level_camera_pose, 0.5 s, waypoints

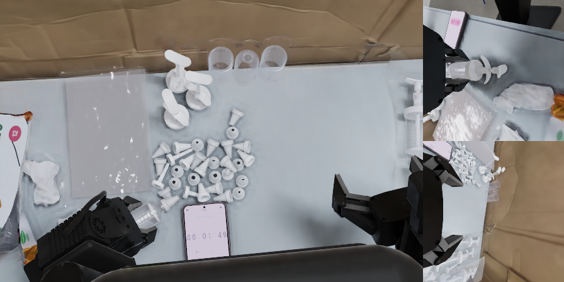R 231 762 109, -19 59 78, 97 1 23, 107. L -119 898 34, 29 94 18, -52 0 85, 41. Camera 920, 0 98 19, 100 0 0
R558690277481559578597501523107 L470724259529594518448500585041

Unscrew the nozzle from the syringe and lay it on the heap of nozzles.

R554690277473560575596509526066 L470717259532593519451499587000
